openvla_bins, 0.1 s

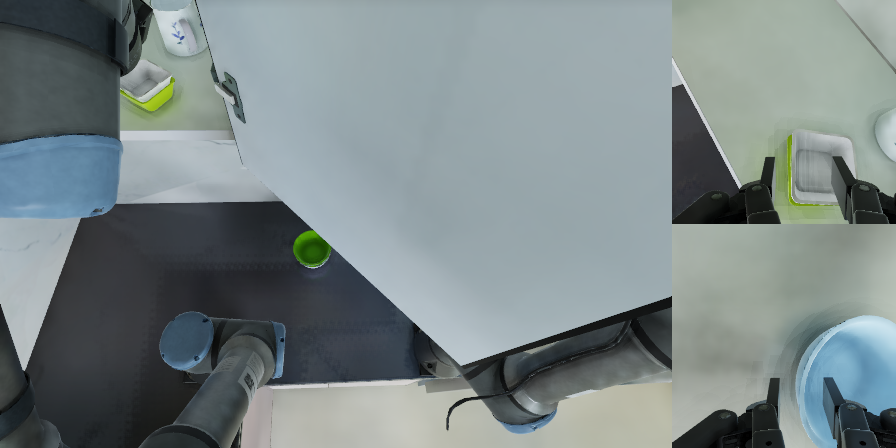R 783 179 991, 34 30 89, 93 -27 -26, 31. L -279 -191 432, -44 -12 89, 51 -85 14, 40. Camera 975, 2 -49 -87

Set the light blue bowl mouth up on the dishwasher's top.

128 128 128 128 128 128 0 128 128 128 128 128 128 116
